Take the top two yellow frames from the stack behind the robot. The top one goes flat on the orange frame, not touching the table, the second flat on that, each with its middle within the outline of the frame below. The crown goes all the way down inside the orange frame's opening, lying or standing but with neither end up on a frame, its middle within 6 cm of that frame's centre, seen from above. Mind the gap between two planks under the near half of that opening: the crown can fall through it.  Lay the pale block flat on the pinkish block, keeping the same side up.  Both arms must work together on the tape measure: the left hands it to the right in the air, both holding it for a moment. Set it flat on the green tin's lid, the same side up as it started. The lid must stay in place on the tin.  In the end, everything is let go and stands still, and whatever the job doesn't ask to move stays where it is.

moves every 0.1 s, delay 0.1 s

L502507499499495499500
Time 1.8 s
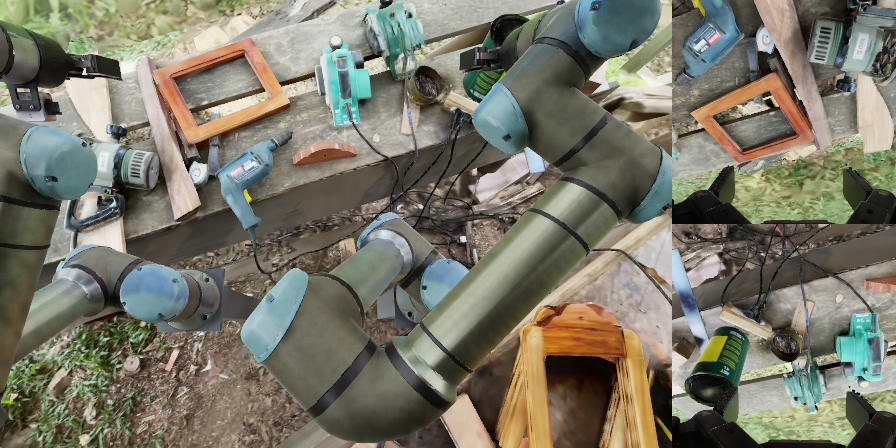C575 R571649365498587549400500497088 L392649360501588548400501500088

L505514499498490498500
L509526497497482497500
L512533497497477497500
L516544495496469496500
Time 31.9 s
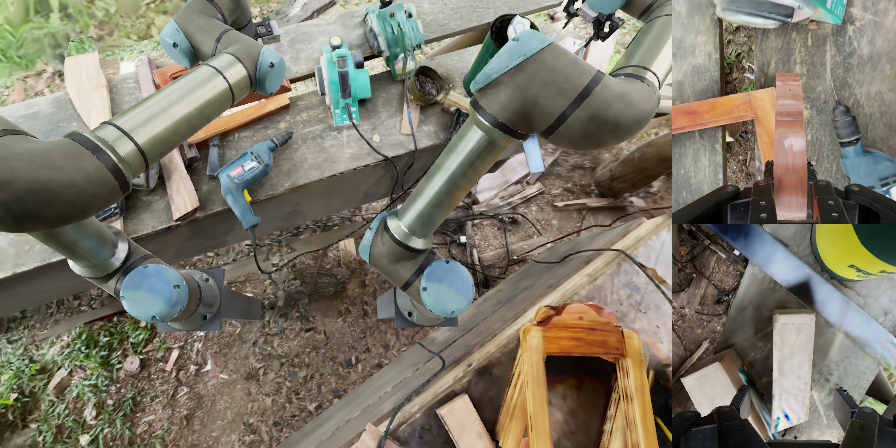C575 R664713439510599509433500574071 L446712401500600500532500405025

L436507545500495500490
L442514541500496500490
L448520536
L461522527
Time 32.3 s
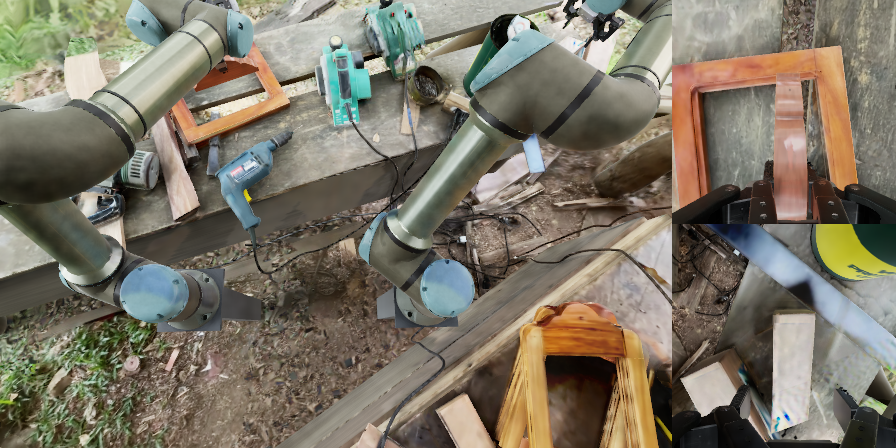C575 R664713439510599509433500574071 L423715417500600501538501407025

L470519521
L485511510
L494505505
hold
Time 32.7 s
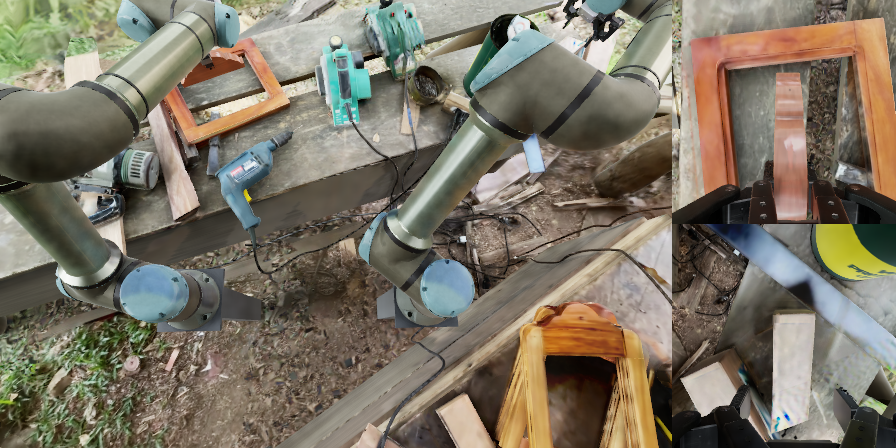C575 R664713439510599509433500574071 L414721424500600501538501407025

hold
L500512500
L500523500
L500534500
L500537500499499500490
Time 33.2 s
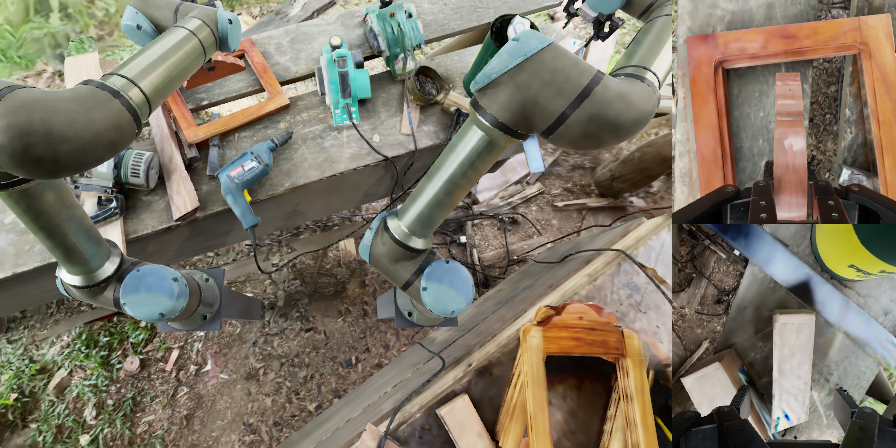C575 R664713439510599509433500574071 L414728424500600501538501407025

L500531500
L500523499
L500517499
L500517499
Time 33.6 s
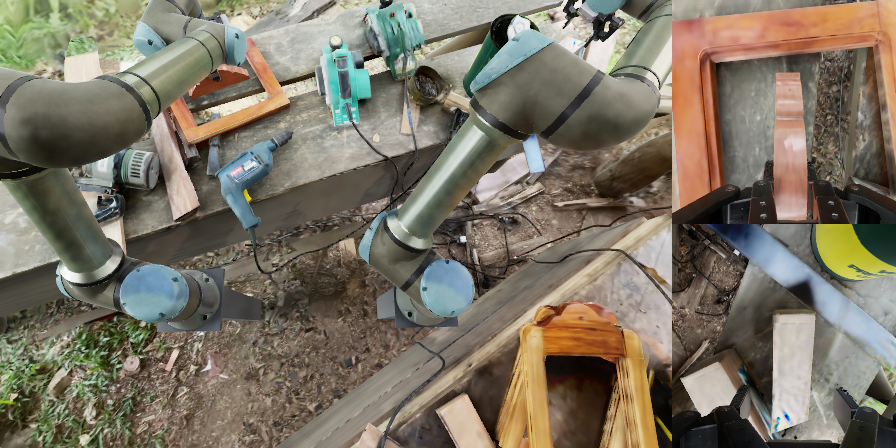C575 R664713439510599509433500574071 L414736424500600500539500408025

L500511500
L500505500
hold
hold
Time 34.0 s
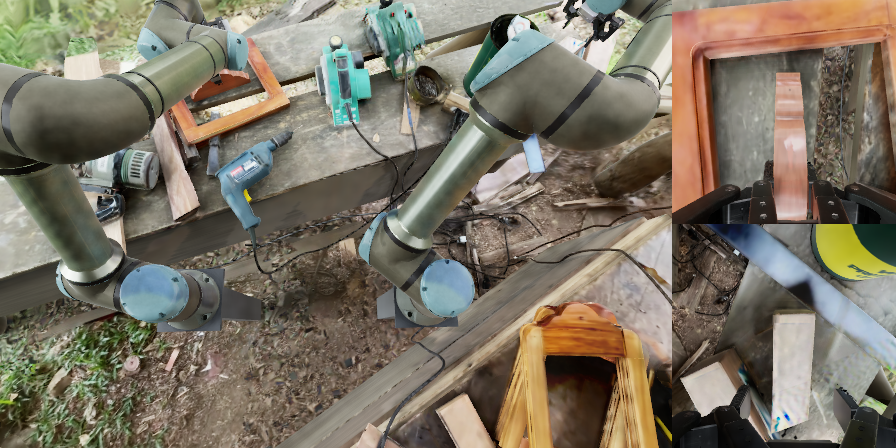C575 R664713439510599509433500574071 L414740424500600500539500408025

hold
L500501499500500500526
L500500500500500500526
L500500500500500500526
L500499500500500500518
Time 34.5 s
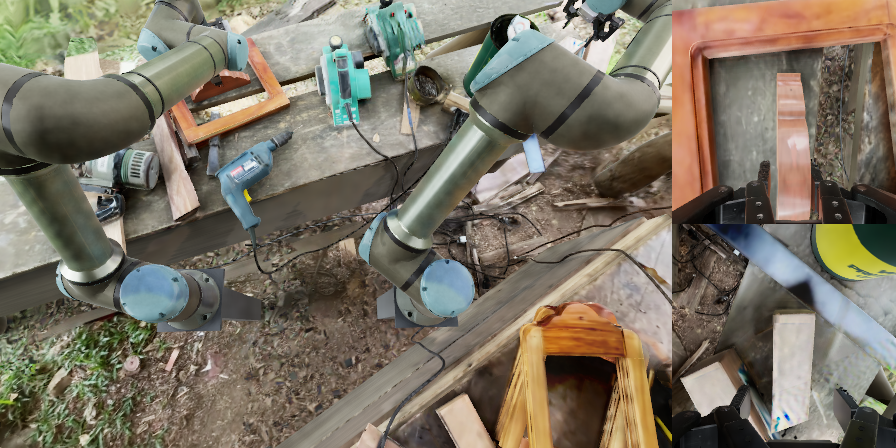C575 R664713439510599509433500574071 L414740424500600500539500408039

L500500499500500500506
hold
hold
hold
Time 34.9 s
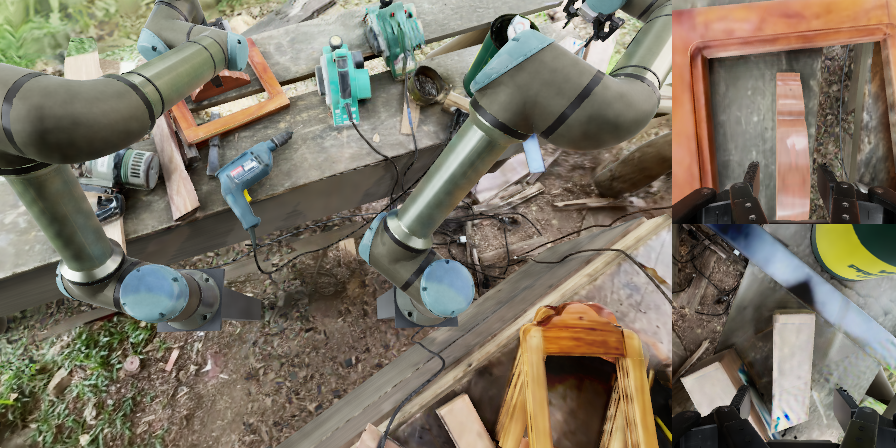C575 R664713439510599509433500574071 L414740424500600500539500408051

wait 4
R502512503500500500508 L500488500
R504524505500501500508 L500476500
R506543508500501500507 L500456501
R506554508 L500445501
R505552508 L493433496501500497537
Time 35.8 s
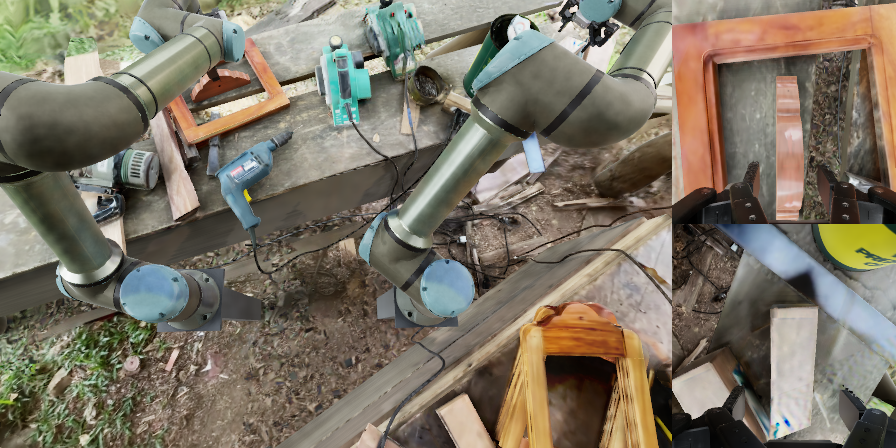C575 R666722441510599510434499575079 L414729424500600500539500408051

R504543506 L486429490502500495537
R502532504 L469435479504500489536
R501528502 L460443472506500486523
R500526501 L449456464508500482510
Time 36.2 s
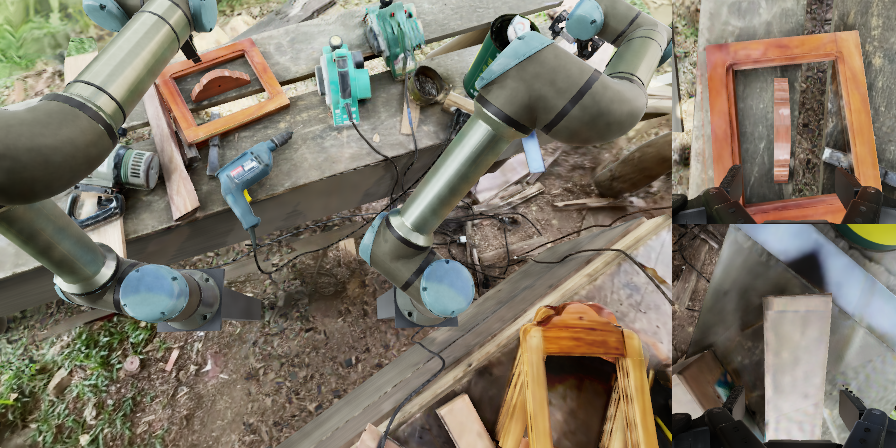C575 R668736443510599510434499575079 L407705419509600503539500408083

R501526501 L447460462509500481500
R500518501 L444464460509500480500
R499510500 L444464460508500480500
R499504500 L444465460508500480500
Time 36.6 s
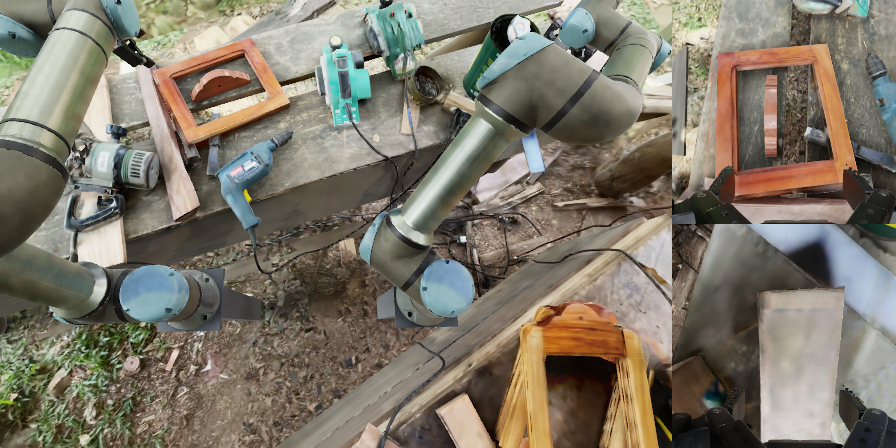C575 R668742444510599510434499575079 L388690405533593514539500408088

R499504500 L444465460508500480500
R499503500 L444464460508500480500
R499503499 L444463460508500480500
R499502500 L448466464508500481500
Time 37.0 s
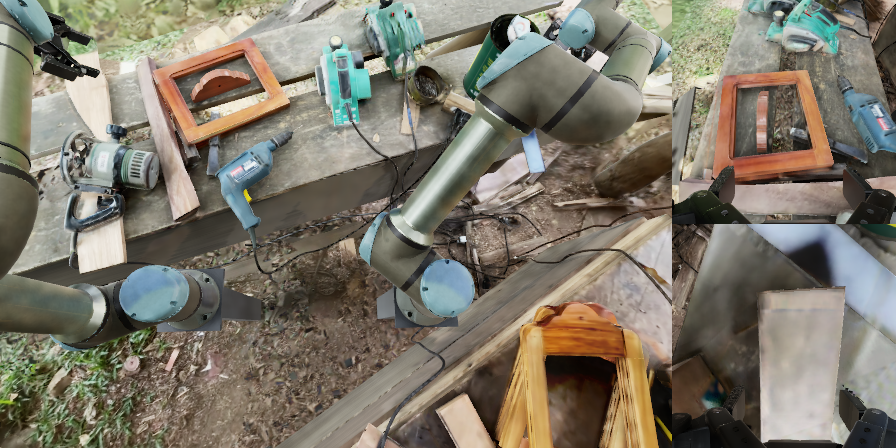C575 R668743444510599510434499575079 L367676390556580523538500408088

R499502500 L453470467507500483500
L463477475506500487500
L471482480504500490500
L485492490502500495500
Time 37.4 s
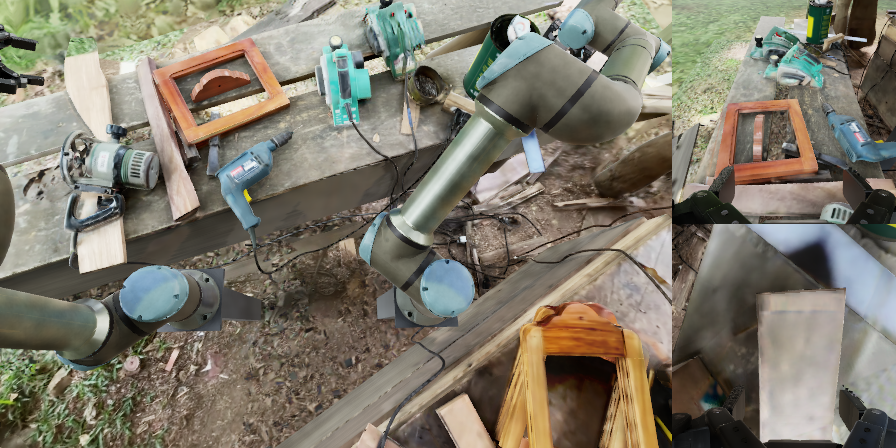C575 R668743444510599509434500575079 L351666378571564529538500408088

L493497496
hold
hold
hold
R500500500500501500460
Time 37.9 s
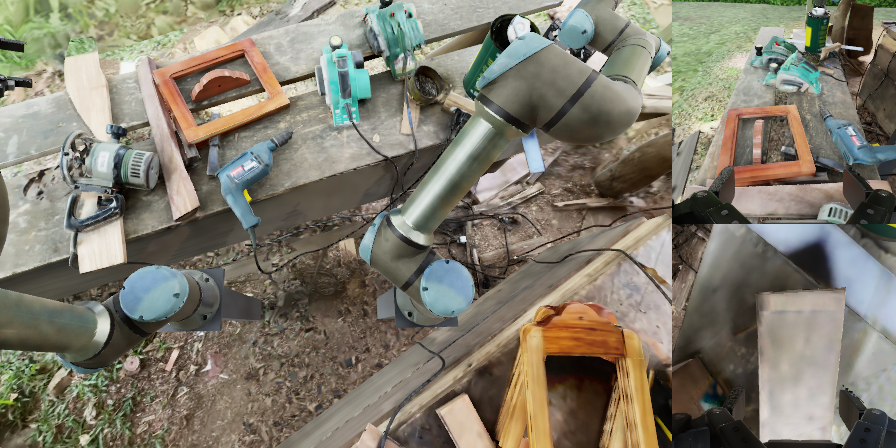C575 R668743444510599509434500575079 L349664376573562530538500408088

R500500500500501500460
R500500500500500500460
R500500500500500500460
R500500500500500500460
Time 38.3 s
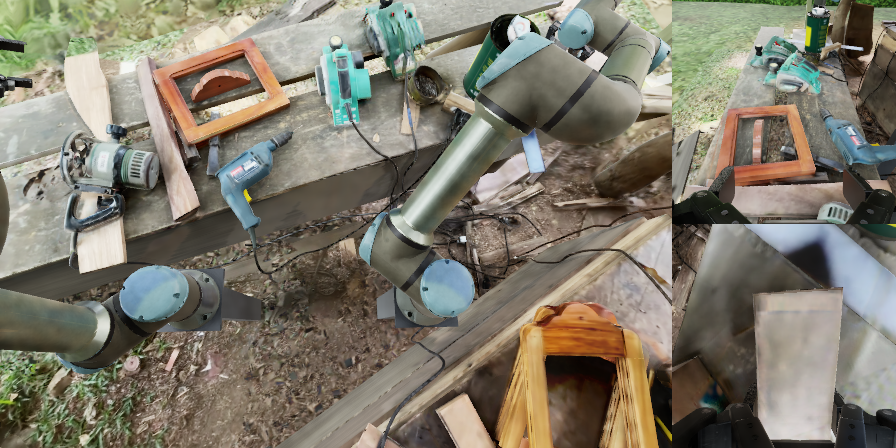C575 R668743444510599509434500575055 L349664376573562530538500408088

R500500499500500500460
R500500500500500500460
hold
R500488500
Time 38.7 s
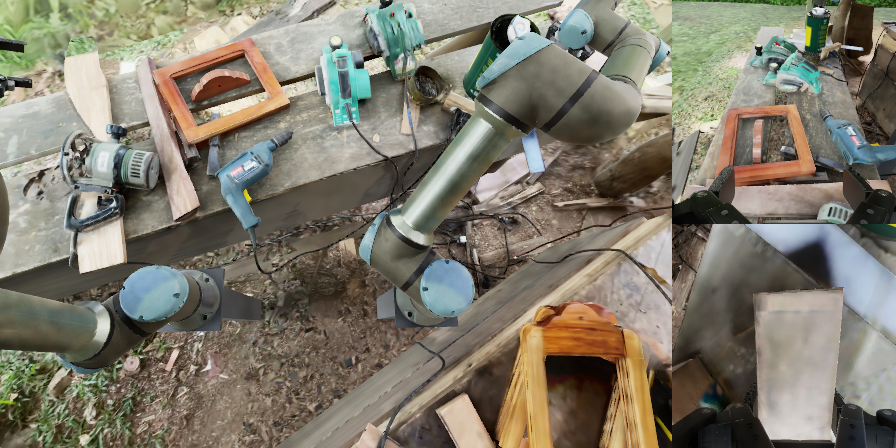C575 R668743444510599509434500575055 L349664376573562530538500408088

R500477500
R501459500
R501447502
R506443502500498499490
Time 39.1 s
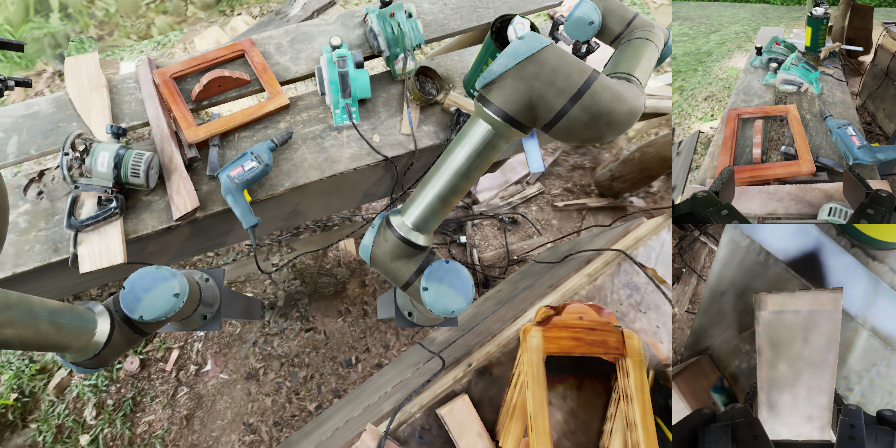C575 R667735443509599509434500575055 L349664376573562530538500408088

R510445502500497499490
R527464501501490499490
R542481500501486499490
R552496500501482500490
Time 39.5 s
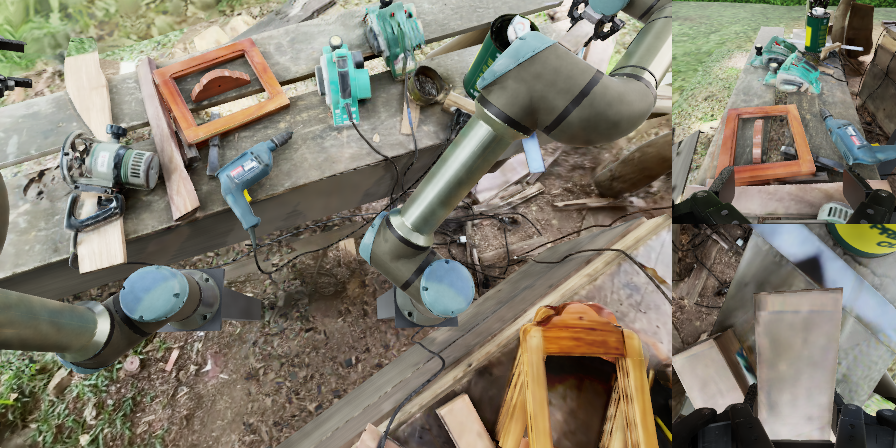C575 R673719444509599509428500570055 L349664376573562530538500408088

R551500501500482500490
R546500501500483500490
R541500501500485500490
R527504500500491500490
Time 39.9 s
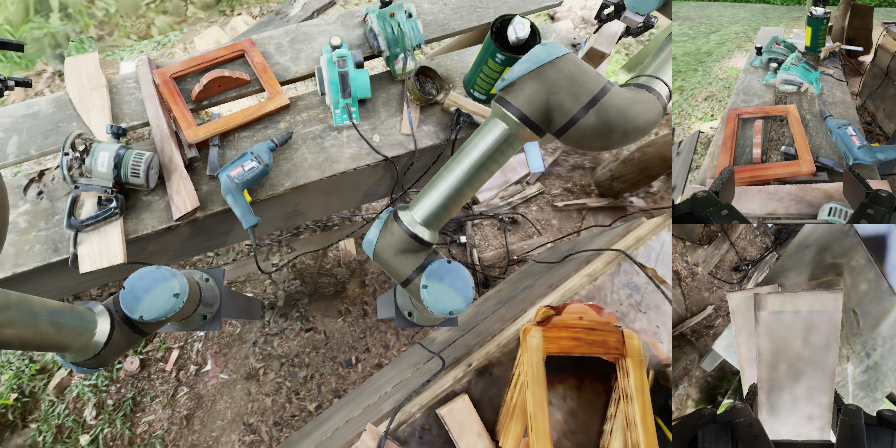C575 R691719444507599511414500552055 L349664376573562530538500408088

R517508500501495500490
R506511500
R504511500
R502507500
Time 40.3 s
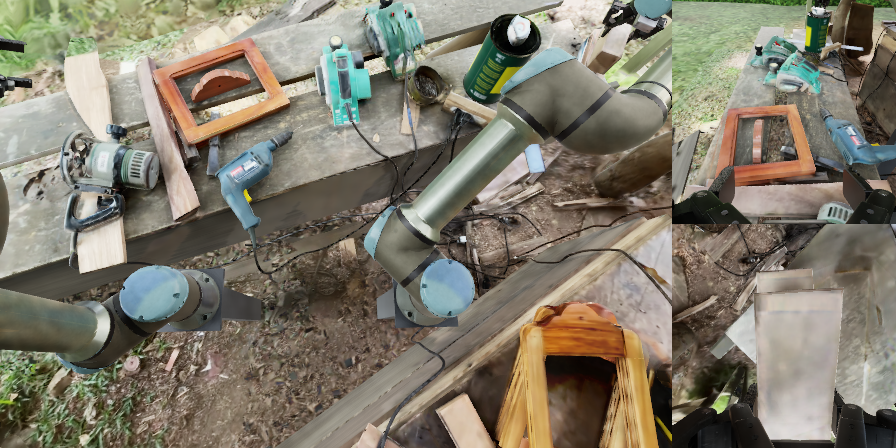C575 R696722445506599512411500546055 L349664376573562530538500408088

R502502500
hold
R501498500
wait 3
R500498500500500500519
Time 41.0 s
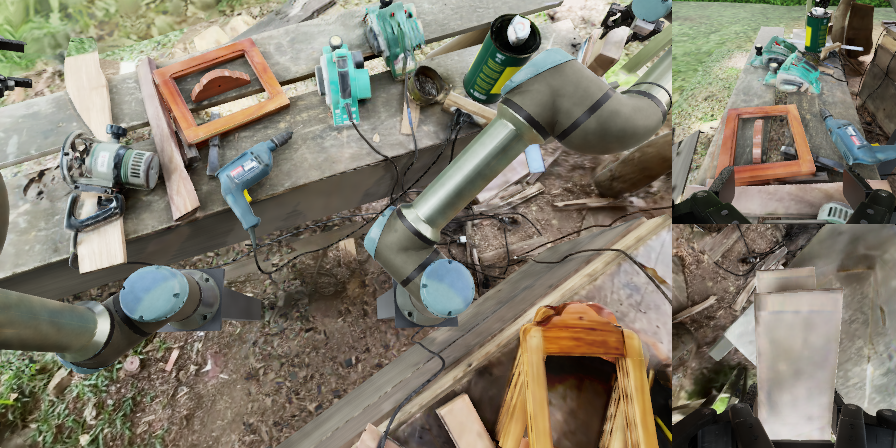C575 R697724444506599512411500546055 L349664376573562530538500408088

R500498500500500500519
R500499500500500500519
R500500500500500500511
hold
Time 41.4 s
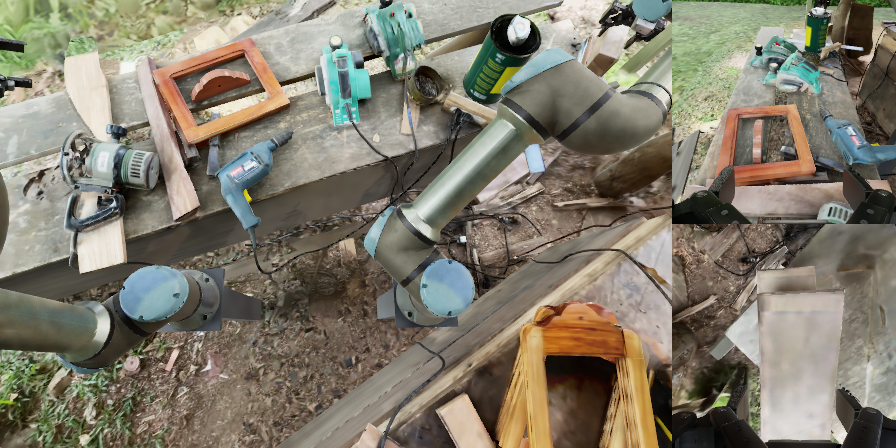C575 R697724445506599512411500546074 L349664376573562530538500408088

hold
R499489497
R498477494
R498458489
R497447487
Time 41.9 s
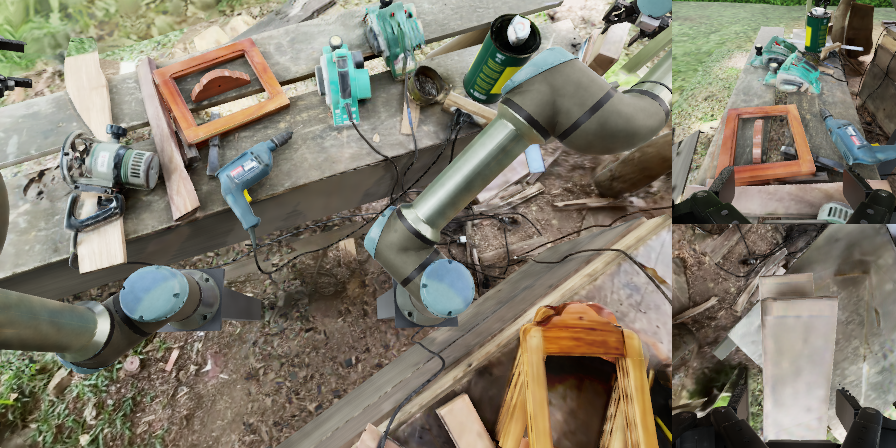C575 R696718443506599512411500546074 L349664376573562530538500408088

R494443469499499500490
R490447454498499500490
R487460436497498501491
R486472431497498501500
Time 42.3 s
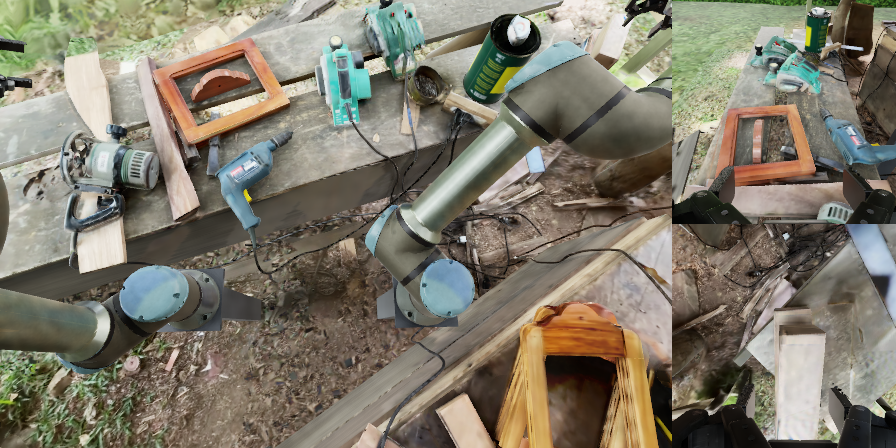C575 R694699430505599511411500545064 L349664376573562530538500408088

R486480426496498502500
R486480426496498501500
R486481425496498501500
R486482425497498501500
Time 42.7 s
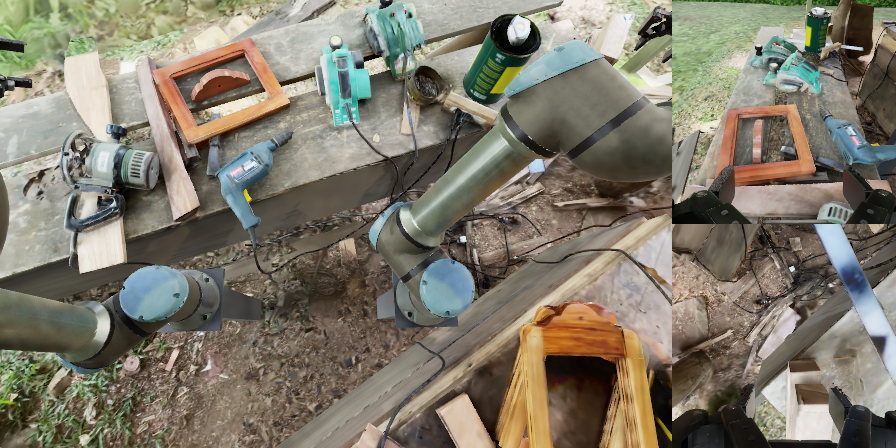C575 R688691404503600506410500543064 L349664376573562530538500408088

R486483425497498501500
R485485425497497501500
R484487425497497501500
R484489425498497501500
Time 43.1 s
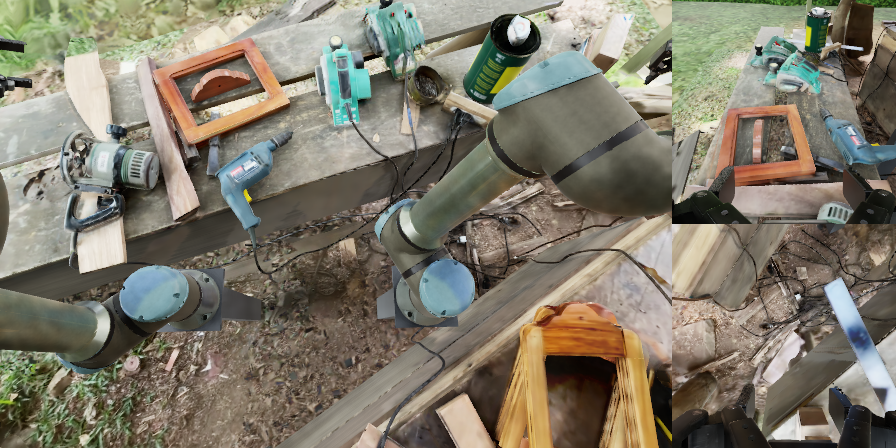C575 R683684376502600503408500540064 L349664376573562530538500408088

R483491424498497501500
R483492424498497501500
R483494424498496501500
R483496424499496500500
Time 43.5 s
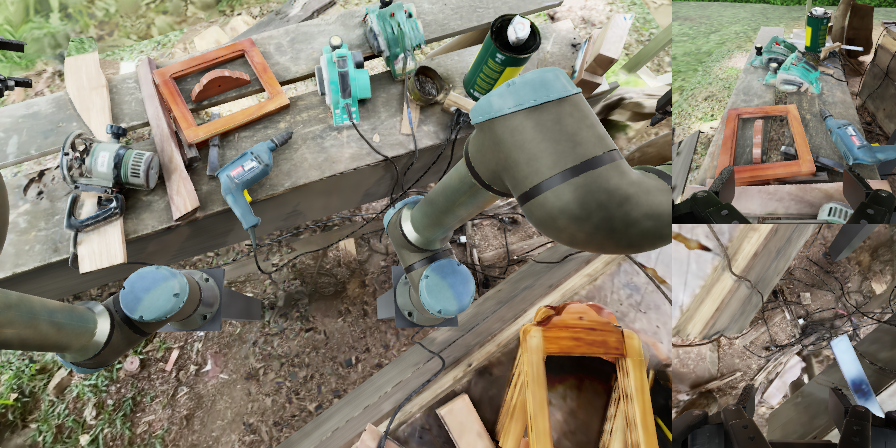C575 R677681348500600500407500536064 L349664376573562530538500408088

R482498424500495500500
R482499424500496500500
R482500425500496500500
R482500425500496500500
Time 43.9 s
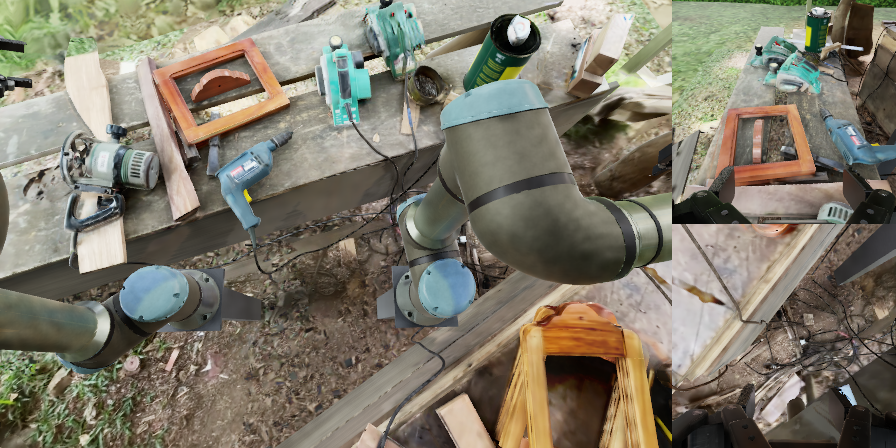C575 R670680319500600500405500531064 L349664376573562530538500408088

R482500425500495500500
R481501425500495500500
R479502425500495500500
R477502426500495500500
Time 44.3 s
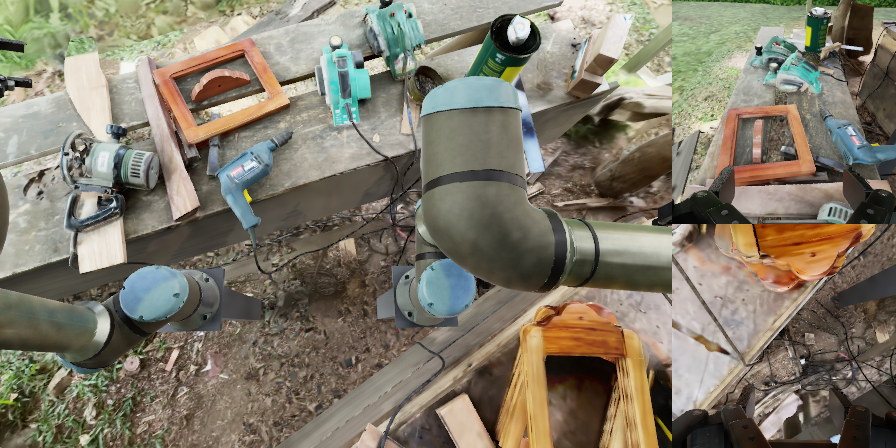C575 R663680288501600500403501524064 L349664376573562530538500408088

R473503427500495501500
R470504429500495501500
R466505430500495500500
R464506432500494500500
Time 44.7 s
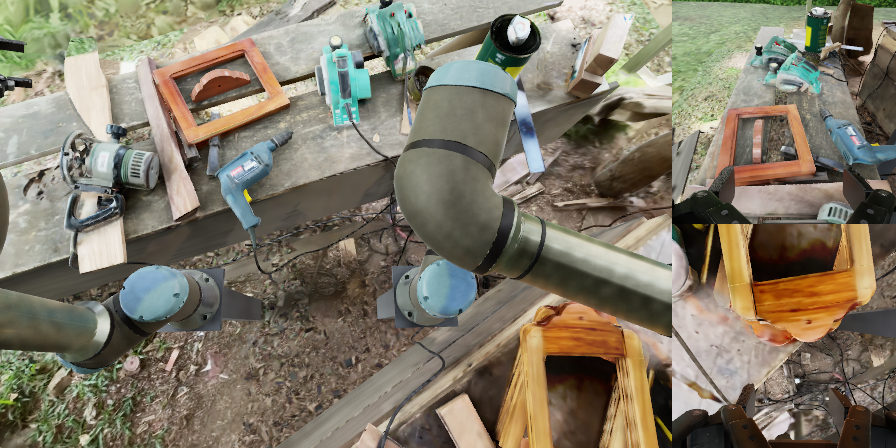C575 R654681264500600500402500519064 L349664376573562530538500408088

R460507434500494500500
R458508436500494501500
R454509438500494500500
R453510439500493500500
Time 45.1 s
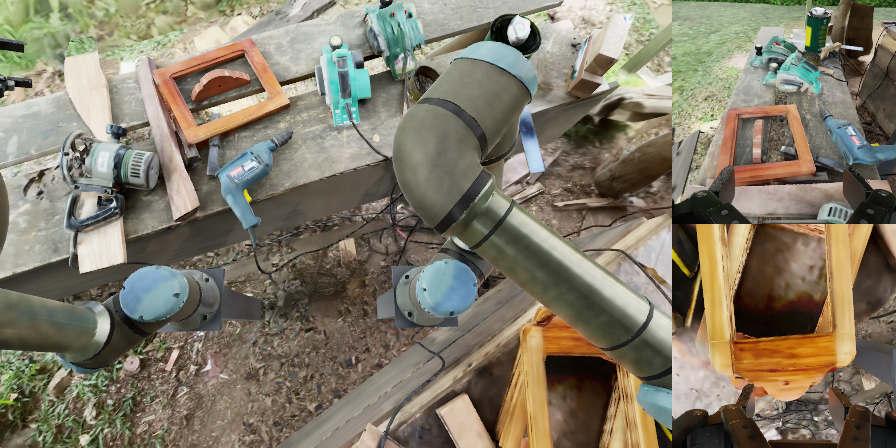C575 R639683240500600500401500511064 L349664376573562530538500408088

R453511446500494500500
R456510452500494500500
R464508465500496500500
R472506472500497500500
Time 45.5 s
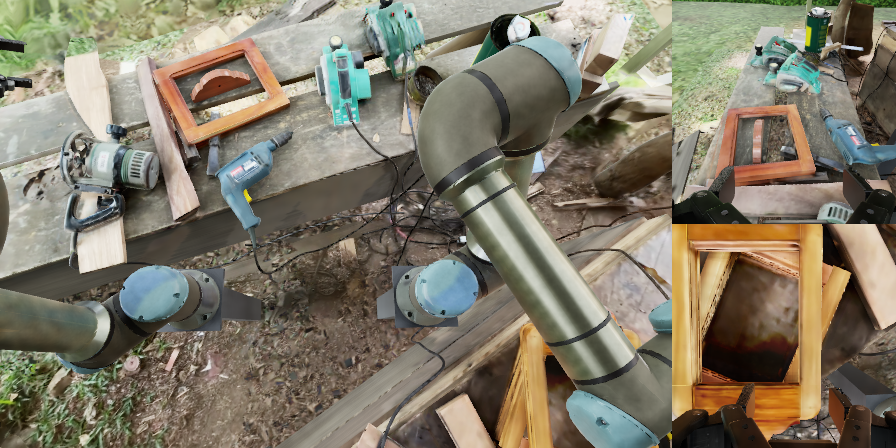C575 R622686220500600500400501503064 L349664376573562530538500408088

R486504486
R494502494
hold
hold
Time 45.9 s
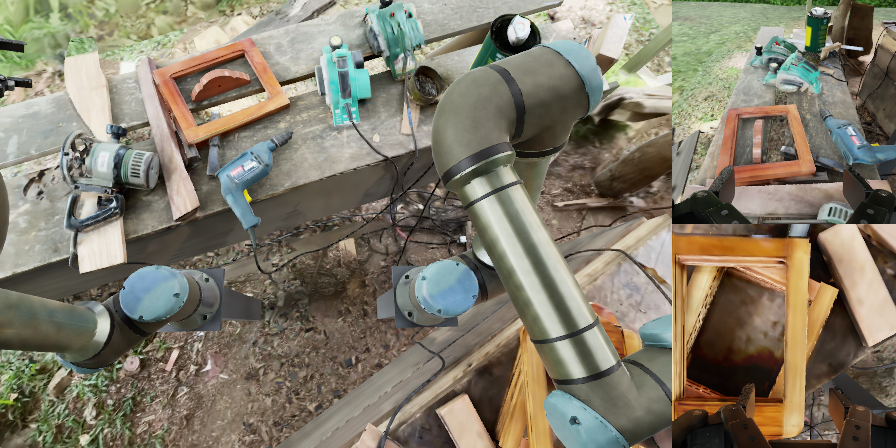C575 R617687215501600499400501502064 L349664376573562530538500408088

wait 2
R498512498
R495523495
R492541492
R492551491
R494560494
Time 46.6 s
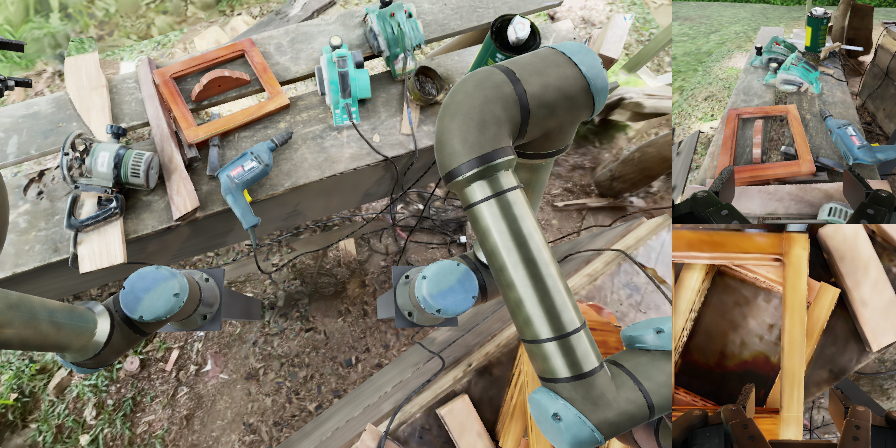C575 R615698213501600500400501502064 L349664376573562530538500408088

R497561497
R499554499
R500546500
R500531499
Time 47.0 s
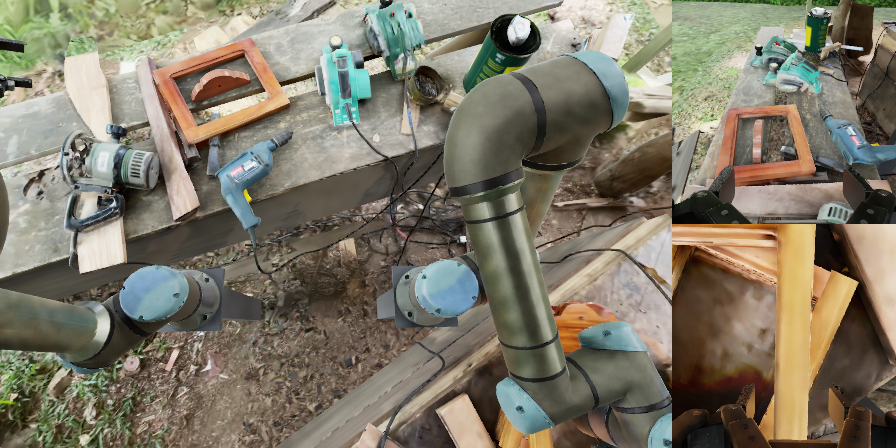C575 R614719212501600500400501502064 L349664376573562530538500408088

R499523500
R500516499
R500516500
R500510500
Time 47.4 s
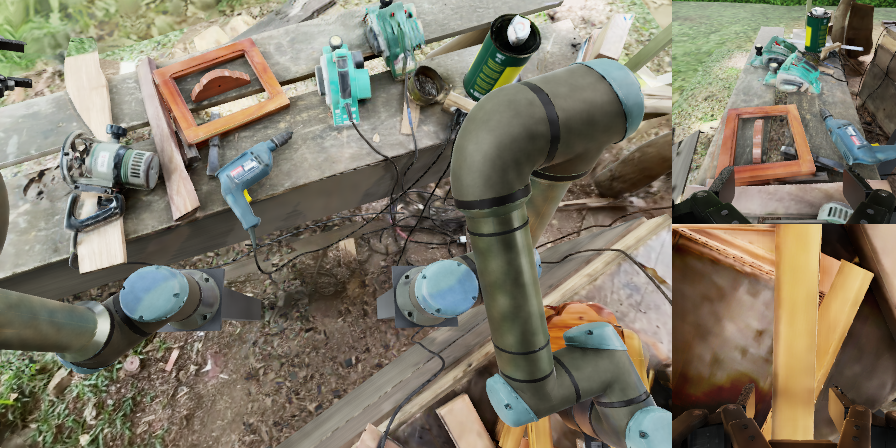C575 R614727212501600500400501502064 L349664376573562530538500408088

R500505500
hold
hold
hold
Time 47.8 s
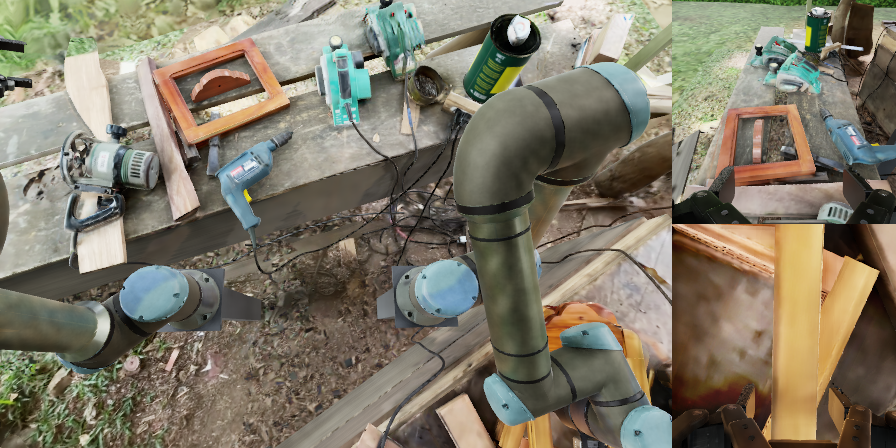C575 R614729212501600500400501502064 L349664376573562530538500408088

hold
R500499500500500501460
R500499500500500501460
R500499500500500500460
R500500500500500500460
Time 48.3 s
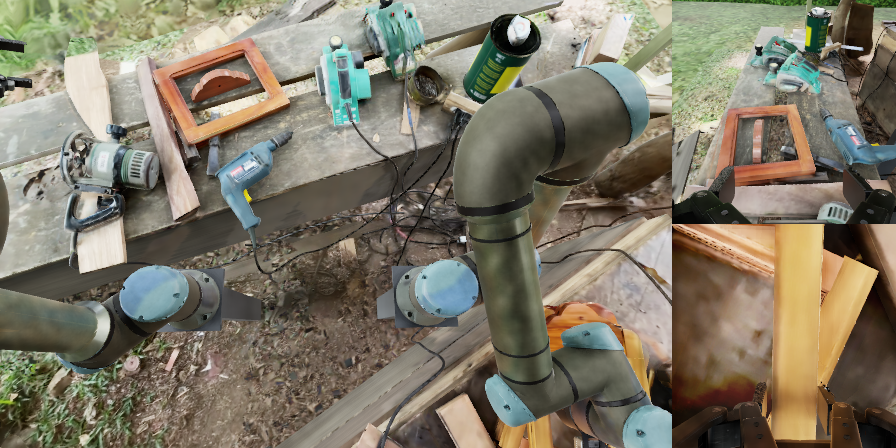C575 R614729212500600500400500502041 L349664376573562530538500408088

R500500500500500500463
R500500500500500500463
R500500500500500500463
hold
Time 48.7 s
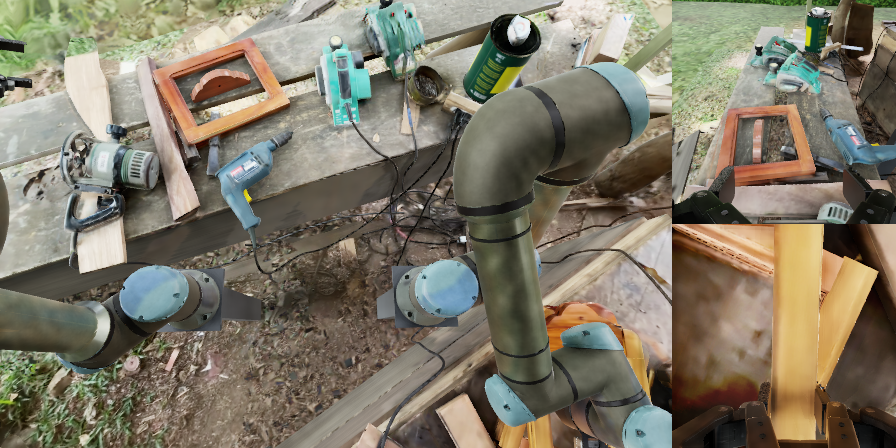C575 R614729212500600500400500502037 L349664376573562530538500408088

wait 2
R500488500
R500475500
R500454499
R500443499
R502430501
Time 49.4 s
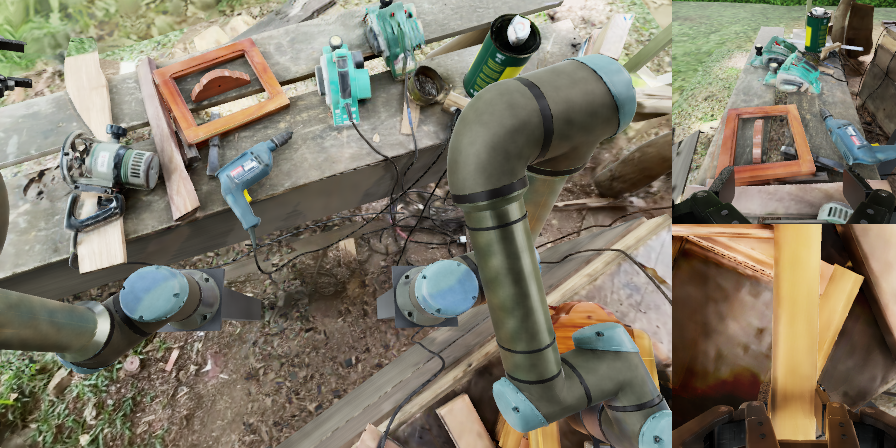C575 R614719212500600500400500502037 L349664376573562530538500408088

R504425505500499500490
R516431521500494500490
R526440535500489500490
R538460552500485499490
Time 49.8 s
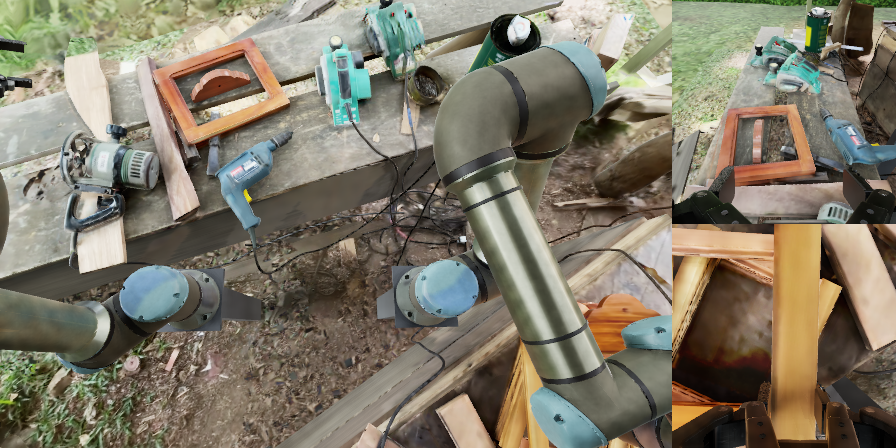C575 R617693217499600500400499497037 L349664376573562530538500408088

R542472557500484499490
R542484565500482500490
R538485567499482500490
R528489572499481500490
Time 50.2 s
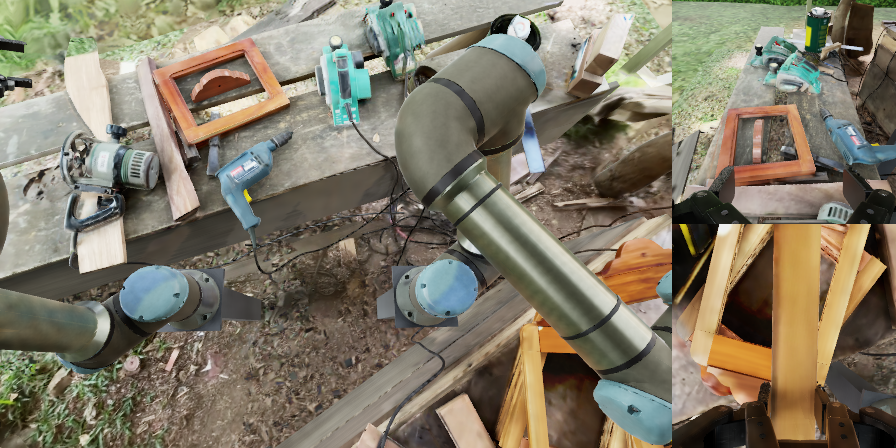C575 R632683239500600500403500476037 L349664376573562530538500408088

R522490574500481500490
R511494576500481500490
R504495577500482500490
R495498578500482499490
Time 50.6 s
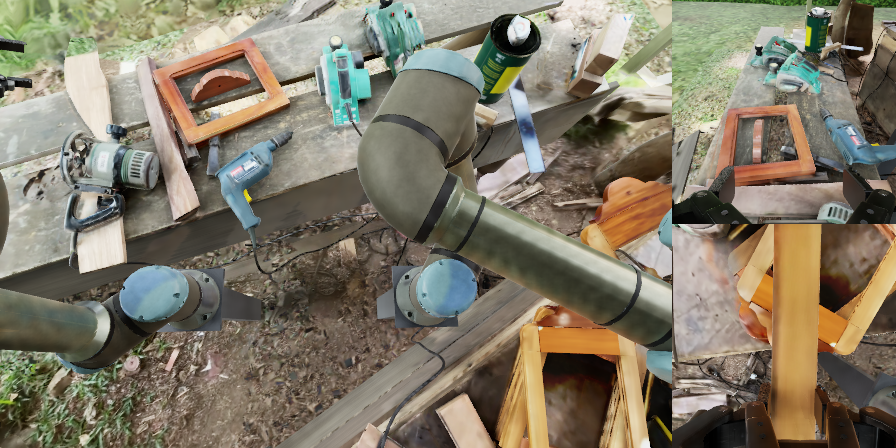C575 R639680266499600500412500453037 L349664376573562530538500408088

R490499578500482500490
R483499577500482500490
R478499576500482500490
R469499571500482499490
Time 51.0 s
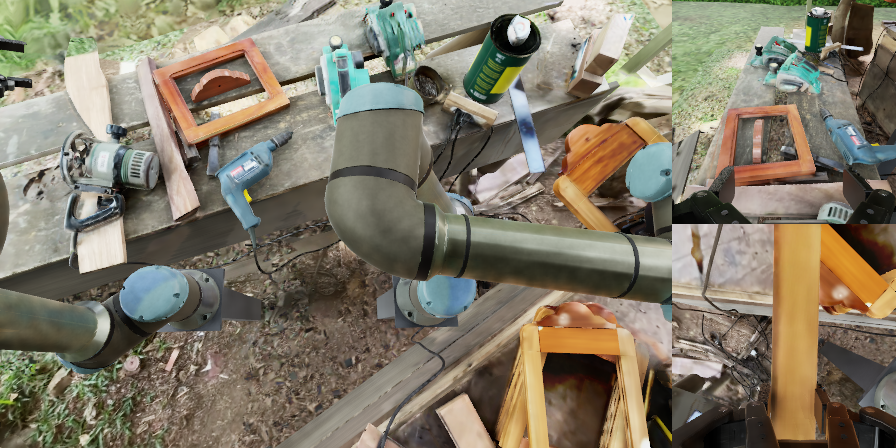C575 R634680295499600500425499434037 L349664376573562530538500408088

R464499569500482499490
R455499564500482500490
R450499560500482500490
R445499555500483500490
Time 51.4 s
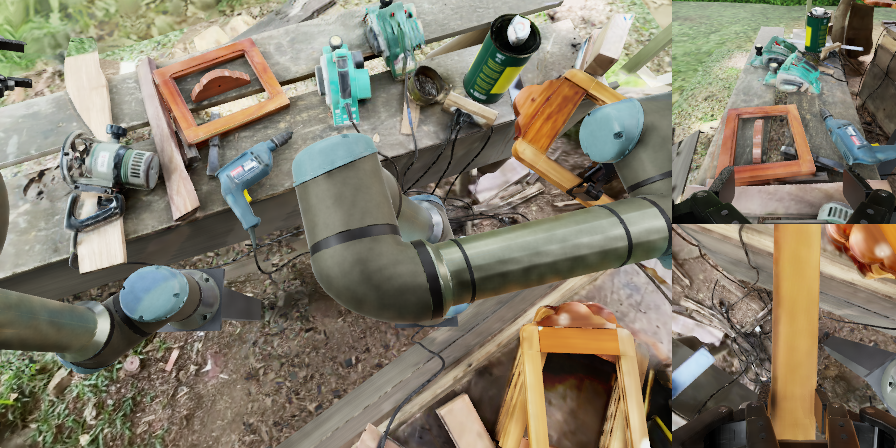C575 R620680320499600500442500418037 L349664376573562530538500408088

R442499553500483499490
R440500551500483500490
R440499550500483500490
R439499548501484500490
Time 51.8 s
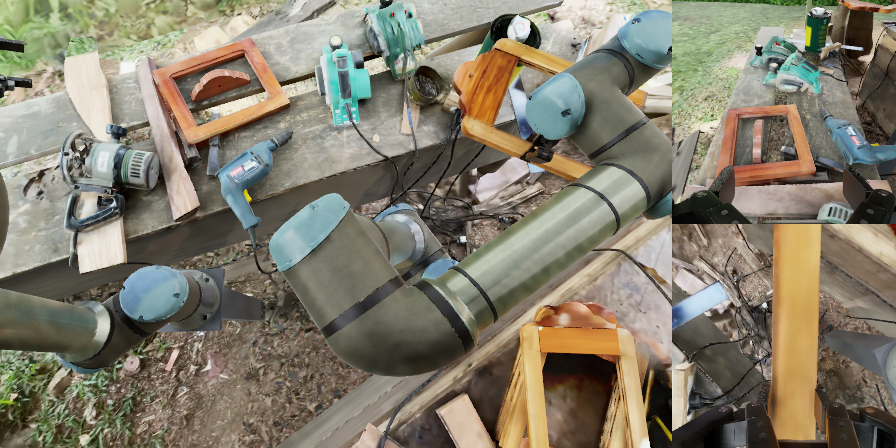C575 R598680340500600499462499408037 L349664376573562530538500408088

R437500547501484500490
R434501543501484500490
R432501541500484500490
R430501537500485499490
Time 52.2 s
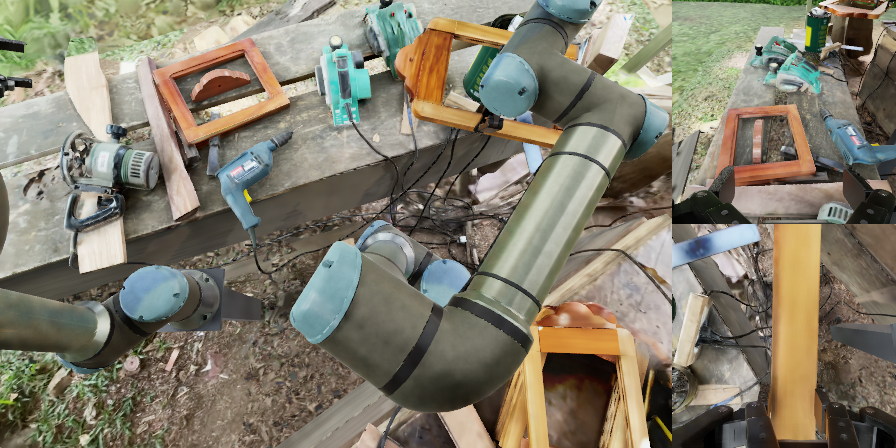C575 R574680356499600500482500402037 L349664376573562530538500408088

R429501535500486499490
R428502530500487500490
R427502528500487500490
R425504525501487500490
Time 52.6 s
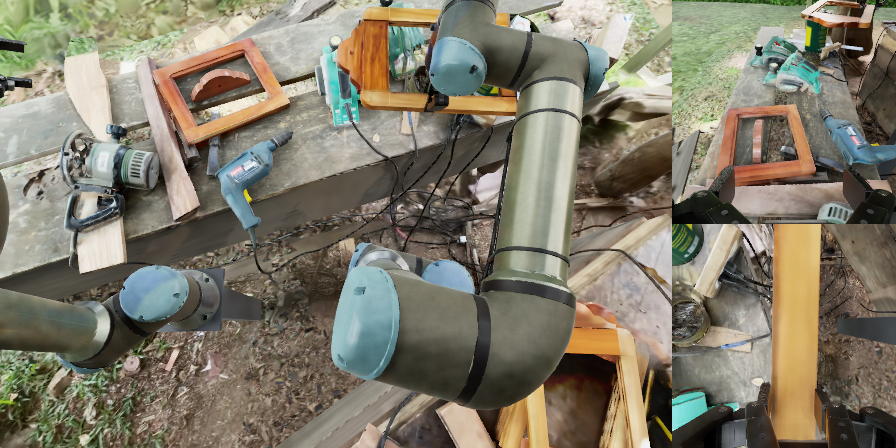C575 R547681368500600499500499400037 L349664376573562530538500408088

R425505523501488500490
R425507521500489500490
R424508520500489501490
R423512519500489501490
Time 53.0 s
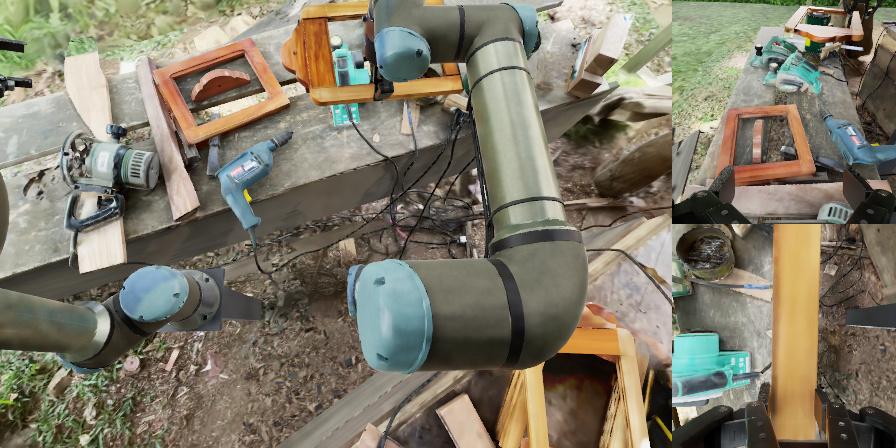C575 R520683376500600499515499401037 L349664376573562530538500408088

R424514518500490501490
R424516517500491501490
R425518515500492501490
R425521513500492502490
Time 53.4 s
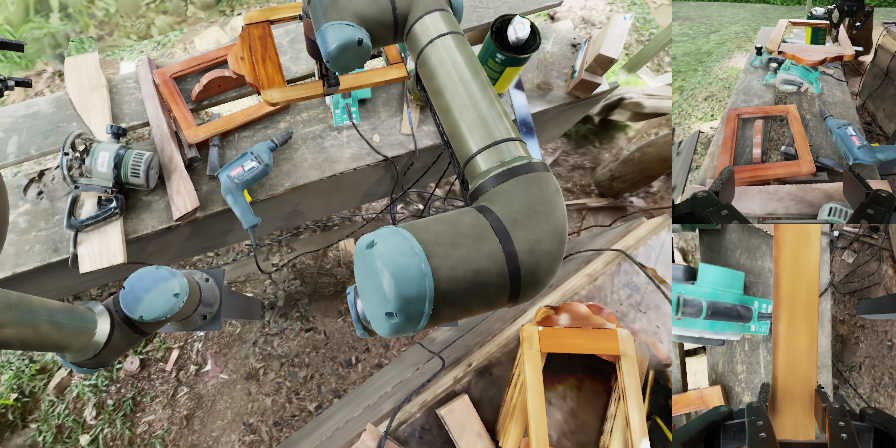C575 R491689382499600499528499404037 L349664376573562530538500408088

R425523512500493502490
R425524511500493502490
R425525511500493502490
R426525511500493502490
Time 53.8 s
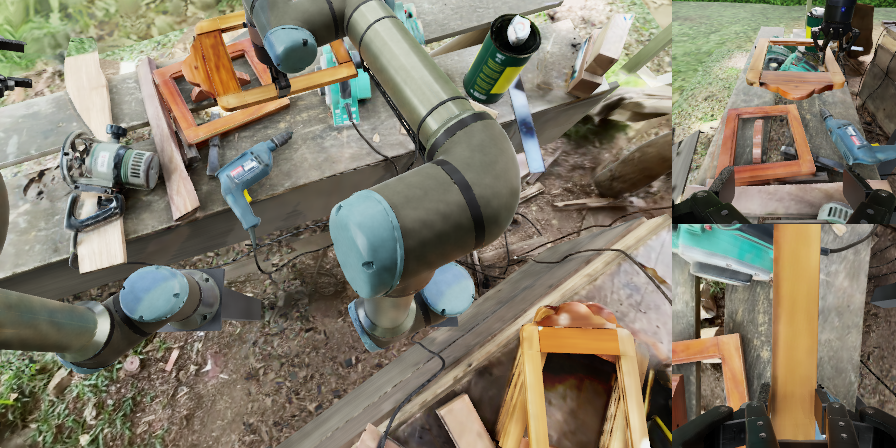C575 R464698386497600498537500407037 L349664376573562530538500408088

R425526511500494502490
R427527510499494502490
R429529510499494502490
R446535508500495501490
